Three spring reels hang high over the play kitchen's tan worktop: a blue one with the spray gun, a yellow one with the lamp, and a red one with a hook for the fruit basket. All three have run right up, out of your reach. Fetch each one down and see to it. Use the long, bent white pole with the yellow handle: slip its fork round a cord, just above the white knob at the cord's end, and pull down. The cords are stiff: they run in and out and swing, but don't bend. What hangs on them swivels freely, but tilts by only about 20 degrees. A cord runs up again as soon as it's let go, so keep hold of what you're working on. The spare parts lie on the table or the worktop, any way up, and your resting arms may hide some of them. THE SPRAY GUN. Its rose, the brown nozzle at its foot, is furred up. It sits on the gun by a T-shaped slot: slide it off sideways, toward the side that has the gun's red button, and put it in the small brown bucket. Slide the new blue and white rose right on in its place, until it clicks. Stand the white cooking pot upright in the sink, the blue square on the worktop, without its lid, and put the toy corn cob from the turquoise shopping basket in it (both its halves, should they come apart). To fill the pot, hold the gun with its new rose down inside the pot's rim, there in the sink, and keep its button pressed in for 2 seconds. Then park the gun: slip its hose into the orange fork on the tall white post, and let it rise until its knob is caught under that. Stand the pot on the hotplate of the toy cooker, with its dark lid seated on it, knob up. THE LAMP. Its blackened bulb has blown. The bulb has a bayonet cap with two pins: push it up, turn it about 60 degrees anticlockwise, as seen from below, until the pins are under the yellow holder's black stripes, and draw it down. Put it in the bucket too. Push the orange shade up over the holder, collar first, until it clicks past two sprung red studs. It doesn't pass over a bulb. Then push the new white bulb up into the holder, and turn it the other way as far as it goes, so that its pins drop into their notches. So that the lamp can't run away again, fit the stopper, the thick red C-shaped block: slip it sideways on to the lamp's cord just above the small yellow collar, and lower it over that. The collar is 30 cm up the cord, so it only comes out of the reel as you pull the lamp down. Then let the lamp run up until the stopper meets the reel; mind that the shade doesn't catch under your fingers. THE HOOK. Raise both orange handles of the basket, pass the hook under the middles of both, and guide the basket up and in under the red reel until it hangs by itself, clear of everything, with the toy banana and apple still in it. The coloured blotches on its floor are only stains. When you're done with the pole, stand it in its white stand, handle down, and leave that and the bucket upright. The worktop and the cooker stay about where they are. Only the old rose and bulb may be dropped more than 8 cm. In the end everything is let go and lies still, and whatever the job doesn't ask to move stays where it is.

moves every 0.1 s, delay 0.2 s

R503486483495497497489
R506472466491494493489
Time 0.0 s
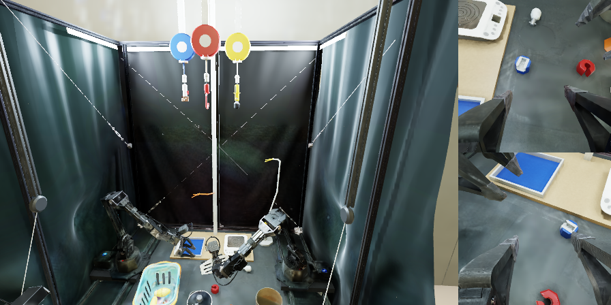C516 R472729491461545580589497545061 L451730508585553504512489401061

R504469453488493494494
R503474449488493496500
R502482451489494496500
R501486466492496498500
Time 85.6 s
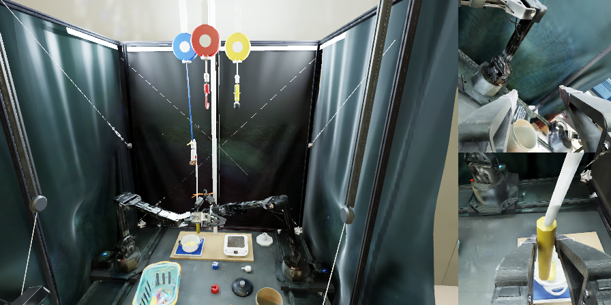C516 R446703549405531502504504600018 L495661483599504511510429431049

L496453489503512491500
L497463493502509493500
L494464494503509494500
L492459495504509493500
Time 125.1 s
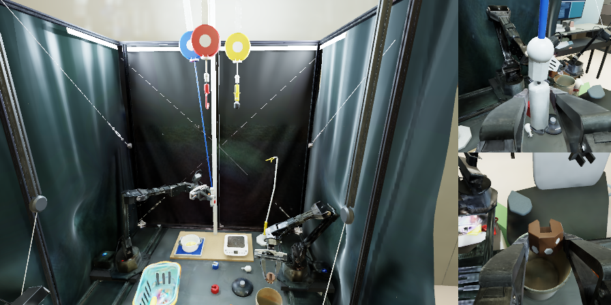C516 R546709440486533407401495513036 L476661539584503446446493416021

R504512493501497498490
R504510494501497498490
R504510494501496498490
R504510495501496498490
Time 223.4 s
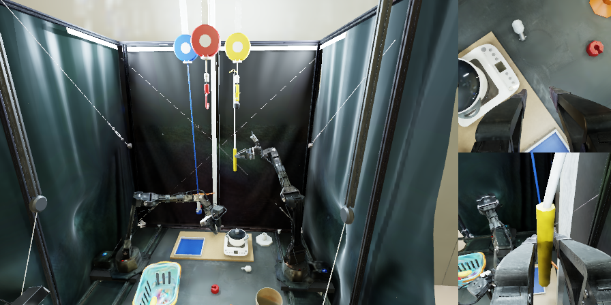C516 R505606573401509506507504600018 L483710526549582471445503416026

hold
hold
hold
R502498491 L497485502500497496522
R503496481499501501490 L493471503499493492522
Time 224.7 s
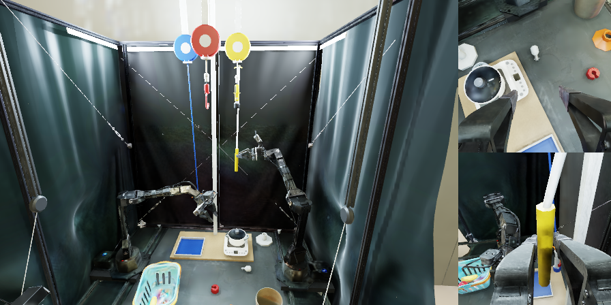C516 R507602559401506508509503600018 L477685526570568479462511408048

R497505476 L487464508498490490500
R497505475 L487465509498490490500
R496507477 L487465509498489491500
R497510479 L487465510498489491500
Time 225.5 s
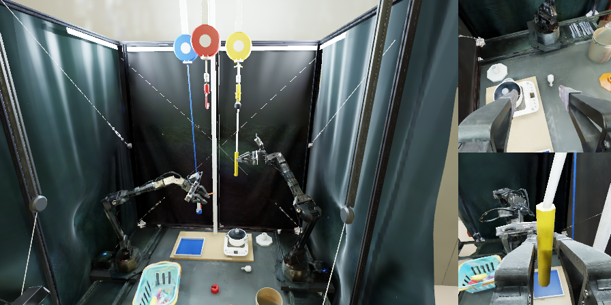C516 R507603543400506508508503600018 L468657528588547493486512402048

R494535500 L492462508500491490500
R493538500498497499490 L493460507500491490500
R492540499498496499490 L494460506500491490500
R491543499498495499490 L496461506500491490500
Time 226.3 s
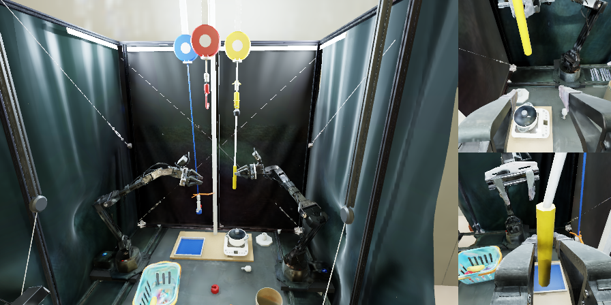C516 R504624542400505504504501600018 L461628533596523513512507401048

R490541497498494499490 L506471509500493493500
R488548497498493498490 L509466512500492492500
R490538497497495498490 L510479509501494495500
R490539498497495498490 L518484512501494495500
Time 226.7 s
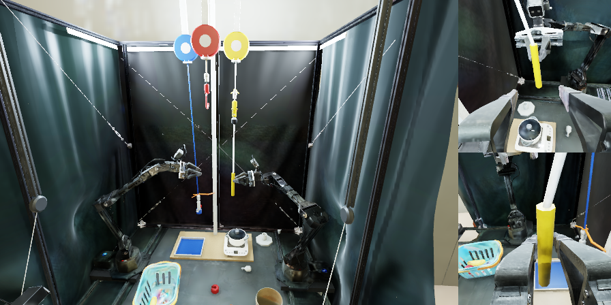C516 R502635542400505500500501600018 L459616534597513521521504402048

R490544497497494498490 L528486515500493494500
R489551497497493498490 L533483518500492492500
R491539496497494497490 L527490513501494495500
R491539496497494498490 L517498508502497498500
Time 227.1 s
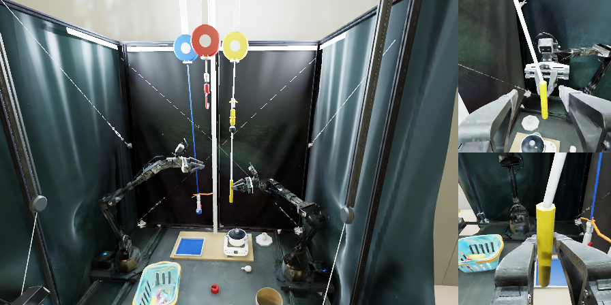C516 R500647542400505496496501600018 L464608538596504528528500404048

R490543495497494498490 L511503505
R489550495497493498490 L509505504
R492538494497494498490 L509507503
R493538494497495498490 L510507503
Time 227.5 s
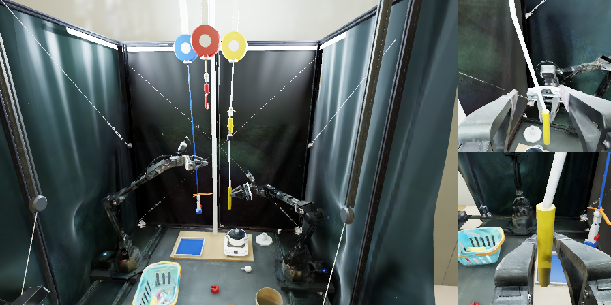C516 R497658542401505491491501600018 L467605539595500532532500405048

R492543494497494498490 L509507504
R491549493497493498490 L507505502
R493538493497494498490 L504502500
R493538493497495498490
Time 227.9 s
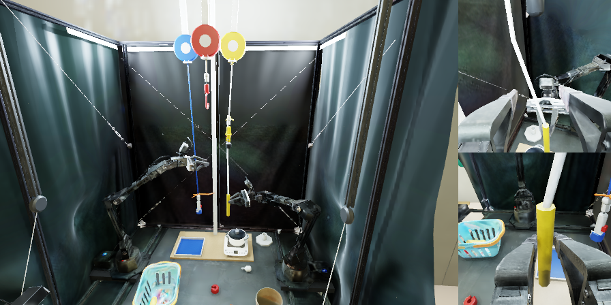C516 R495670543401505487487501599018 L469606540595501532532500405048

R493542493497494498490
R492549492497493498490
R495537491497494498490
R495537491497495498490
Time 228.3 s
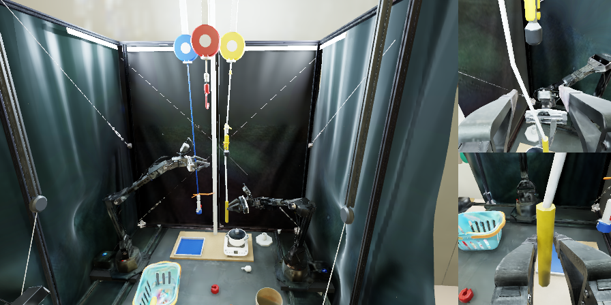C516 R493681543402506483483501599018 L469606540595501532532501405048

R494541491497494499490
R493546490497494499490
R495536490497495499490
R496531490497495498490
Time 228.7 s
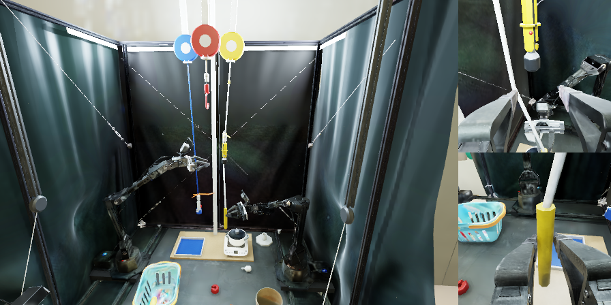C516 R491693543402506480480501598018 L469606540595501532532501405048

R497528489497495498490
R497527490497495499490
R497523489498495499490
R498520489497496499490
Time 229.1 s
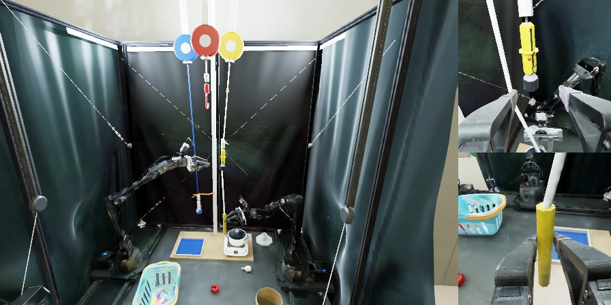C516 R490702543403506477477501597018 L469606540595501532532501405048

R499517489497496499490
R499515489497496499490
R499515489498496499490
R499515489498496499490
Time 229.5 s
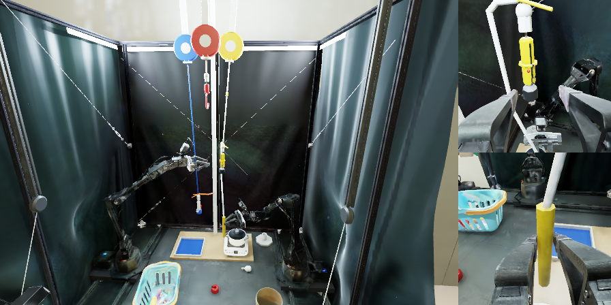C516 R489707543403506476476502597018 L469606540595501532532501405048

R499514490498496499490
R500511489498496499490
R500507490498496499490
R500504490498497500490
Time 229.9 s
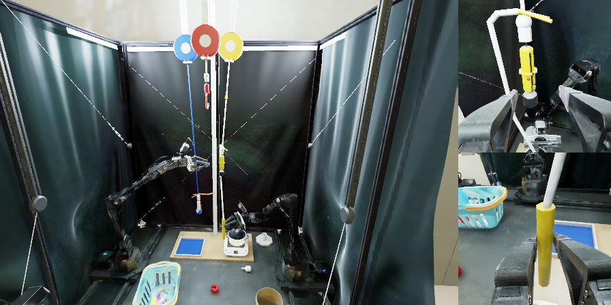C516 R489710543403506475475502597018 L469606540595501532532501405048

R500504490498497500490
R500504490498497499490
R500504490498497499490
R501503492
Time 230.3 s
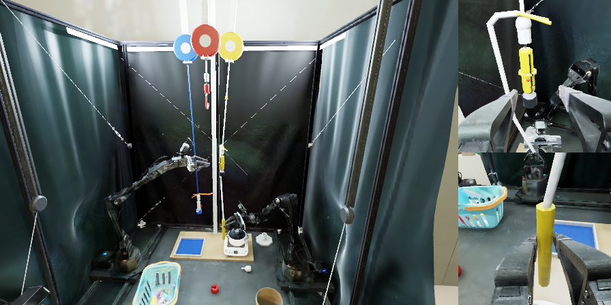C516 R488711543404506474474502597018 L469606540595501532532501405048

R501503495
R501503496
R500502499
R500501499
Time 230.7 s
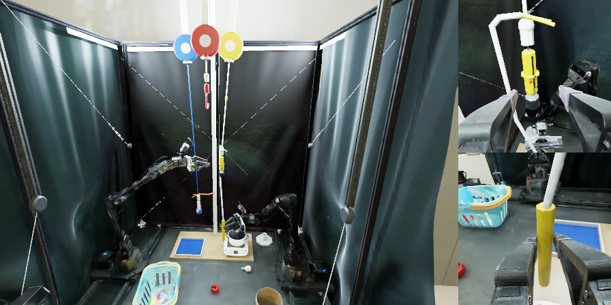C516 R488711541404506472472503596018 L469606540595501532532501405048

hold
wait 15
L512498509499498500500
L523493517498497500500
L525495519498497501500
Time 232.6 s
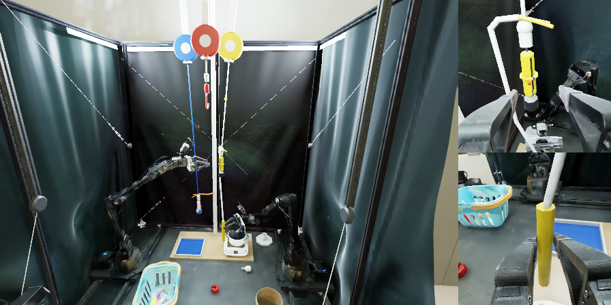C516 R488712540404506472472504596018 L470606540595501532532500405048

L523497519499497501500
L520498518
L518498516
L514498515
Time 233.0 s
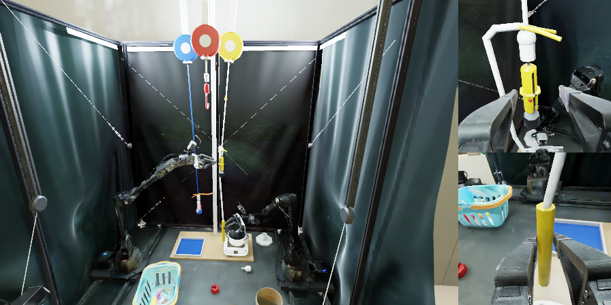C516 R488712540404506472472504596018 L479604543594502534534499406048

L510498513
L506499512
L504499511
L503499510
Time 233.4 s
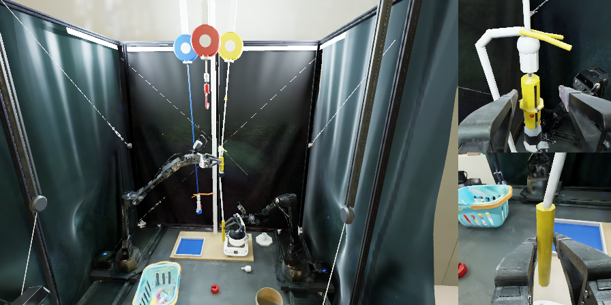C516 R488712540404506472472504596018 L486604546594502534534498406048

L504499510
L503499510
L503499510
L500499509
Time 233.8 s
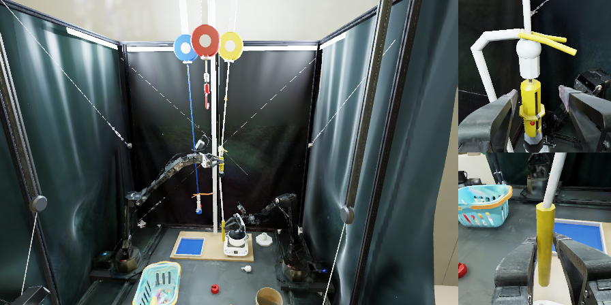C516 R488712540404506472472504596018 L488604547594502534534498406048

L498498508
L496498507500498500460
L495498507500498500460
L495498507500498500465
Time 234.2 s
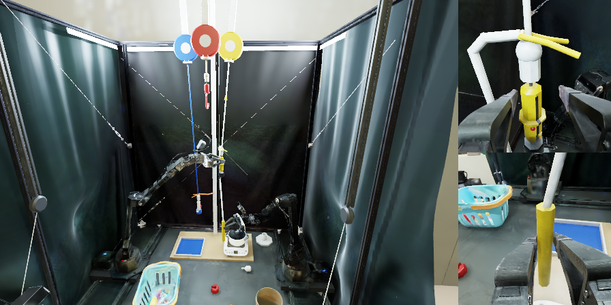C516 R488712540404506472472504596018 L490604547594502534534498406042

L496498505501498500481
L497499504501499500481
L497499503500499500481
L497499502
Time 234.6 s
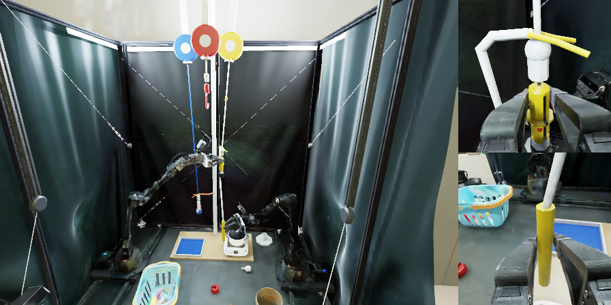C516 R488712540404506472472503596018 L490604548594503535535499406020

L497498502
L498499502
L498498501
L499498499
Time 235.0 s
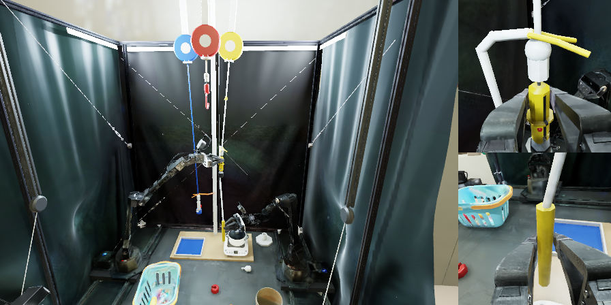C516 R488712540404506472472504596018 L490604549594503535535499406020

L498498500
L499498500
L499498499
L499498499
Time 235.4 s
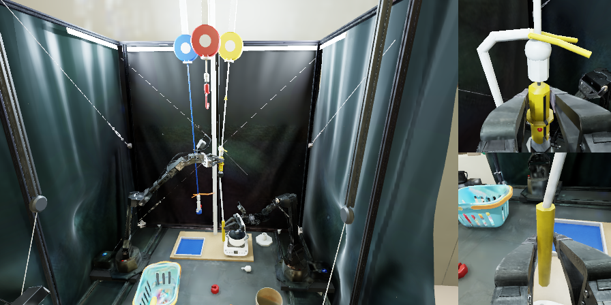C516 R488712540404506472472504596018 L489604549593503536536499407020

L499498499
L499498500
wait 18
R501499501 L500513500
R500497501 L500525500
R500495501 L501536499
R500494501 L505545500
R499493503 L510545490
R498493506 L515542478499501503490
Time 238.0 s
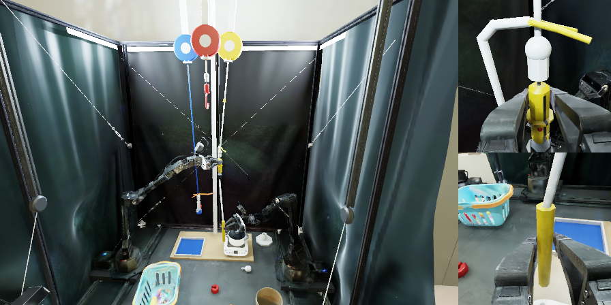C516 R488712540404507471472504596018 L487608549593499536536498407020

R497493508 L518540467500501503490
R497493510 L520540462501502504490
R497496511 L519539464502501504490
R497495511 L518540465502501504490
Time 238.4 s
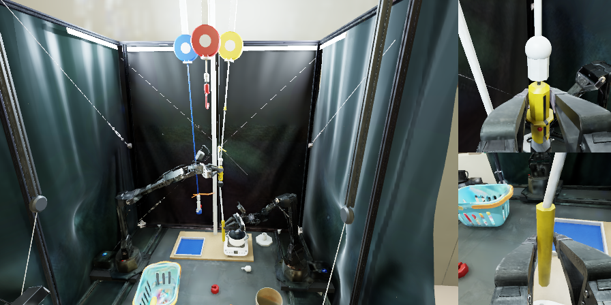C516 R488712541405507471471504596018 L489619543593499537536496407020

R497495511 L517539466502501504490
R497494511 L517538464502501504490
R508484513501503501490 L513529475503501504490
R518473515501506501490 L509522486503501505490
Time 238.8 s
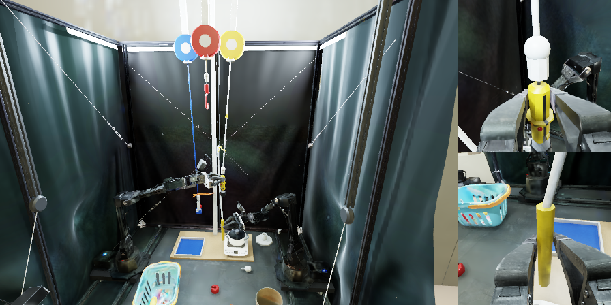C516 R487712543405507471471504596018 L493627532593499536536495407020

R524466516502507502490 L507518494502500505490
R531471512502509502490 L507517497500500504490
R537478508502511501490 L507517497500500504490
R540481505502512501490 L507516497500500504490
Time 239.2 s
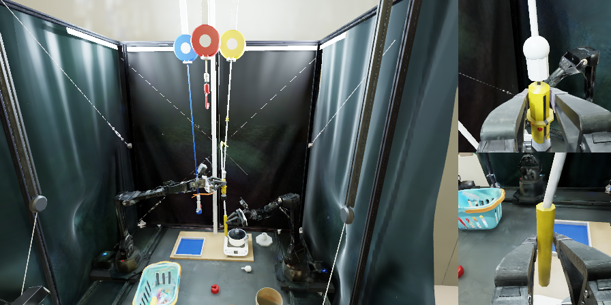C516 R493706548403508477477504597018 L494630528594499535535497407020

R527487504501508501490 L506514497500500503490
R528492504501510501490 L505510496
R533495504501512501490 L503506497
R538495507502514501490 L502503498
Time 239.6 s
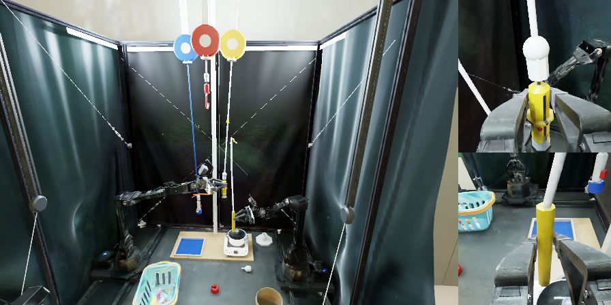C516 R504701549401508489489503599018 L495633528593501536536499407020

R540499510502517501490
R540502510501518500490
R533502509501515501490
R532504512501516501490
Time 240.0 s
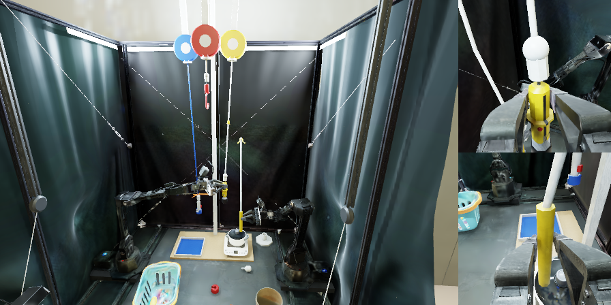C516 R517701551400508505506502600018 L495634527593502536536499407020

R534507513501517501490
R528505512501514501490
R530506515501515501490
R532508516501517501490
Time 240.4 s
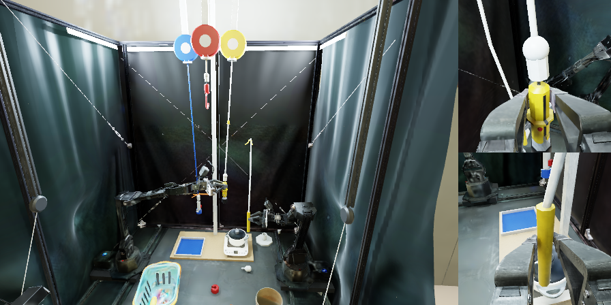C516 R529704554403508524524500597018 L495634527593502536536499407020

R528506514500515501490
R529507515500515501490
R532508517500517500490
R529507516500515500490
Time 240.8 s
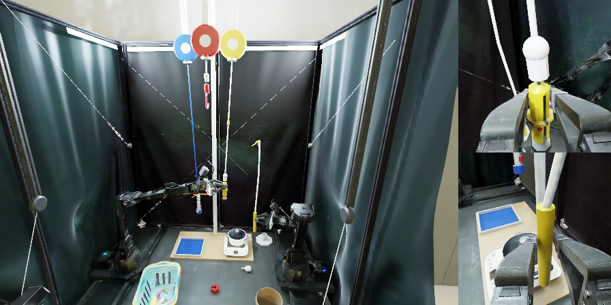C516 R539706558409508541541500591018 L495634527593502536536499407020

R530507516500515500490
R533508517500516501490
R531508516500515501490
R532508516499515501490
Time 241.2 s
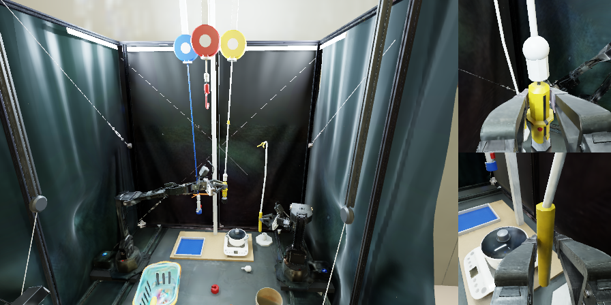C516 R549709563418508556556499583018 L495634527593502536536499407020

R530508514499514501490
R530508514499514501490
R522507510499510501490
R510509508499506501490
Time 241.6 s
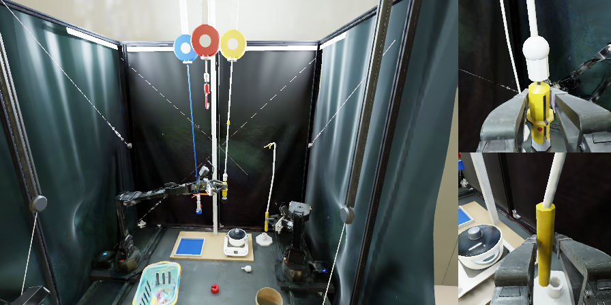C516 R560712568428508569569498572018 L495634527593502536536499407020

R501511508
R496512507
R495508504
R496507503
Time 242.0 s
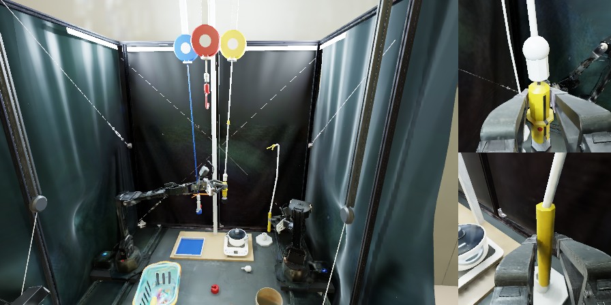C516 R564715571434508574575498567018 L495634527593502536536499407020

R496507503
R495508503
R494507502
R495507503
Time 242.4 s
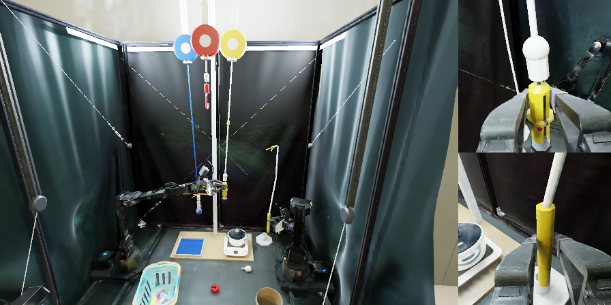C516 R563717573434508575575499566018 L495634527593502536536499407020

R496505502
R496503500
R498500501
R498499500
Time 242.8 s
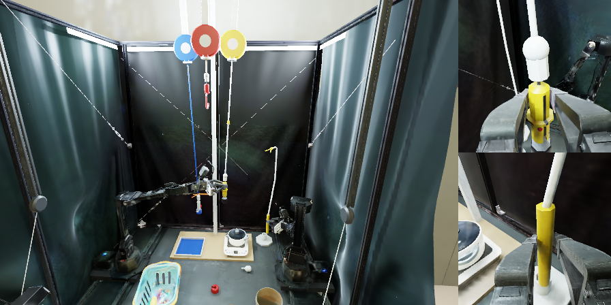C516 R562720574434509575575499566018 L495634527593502536536499407020

R498499500
hold
hold
hold
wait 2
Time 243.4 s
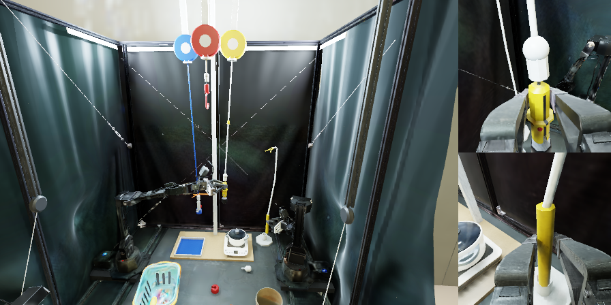C516 R562720574434508574575500567018 L495634527593502536536499407020

R498501502
R497503504
R496503505
R497503506
R497504506
R498503505
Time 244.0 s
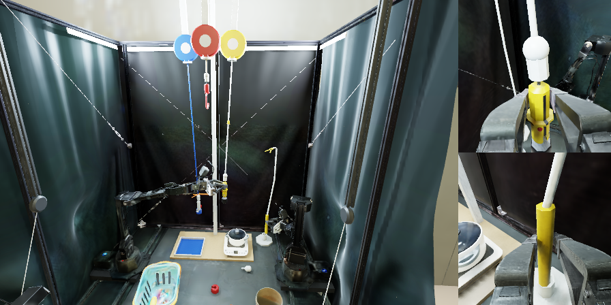C516 R561721574433508574574501567018 L495634527593502536536499407020

R498504505
R498505505
R498506505
R498506505
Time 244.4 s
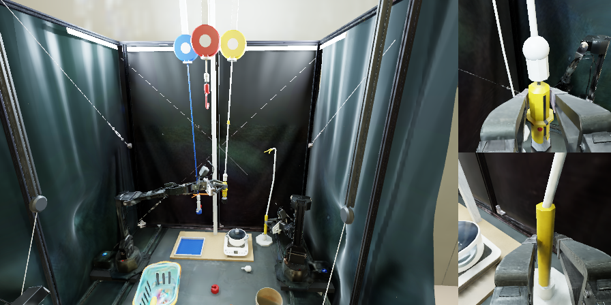C516 R560723576434508574575500567018 L495634527593502536536499407020

R498506505
R498506504
R499506503
R500507502
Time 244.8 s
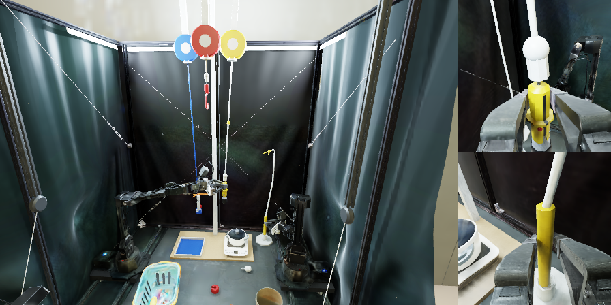C516 R559725577434508574575500567018 L495634527593502536536499407020

R500505501
R500506500
R500506499
R501507499
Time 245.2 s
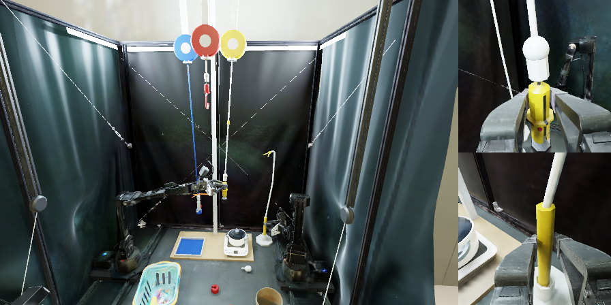C516 R559727577434508575575500566018 L495634527593502536536499407020

R501507499
R501508499
R501507499
R501508499
